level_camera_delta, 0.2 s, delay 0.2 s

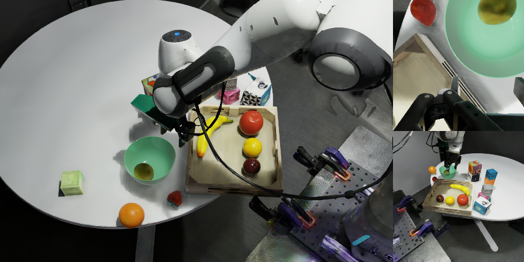R -69 991 649, -7 98 -19, -75 7 66, 69. Camera 1110, 0 83 56, 100 0 0

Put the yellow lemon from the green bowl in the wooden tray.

R459498475489505517501
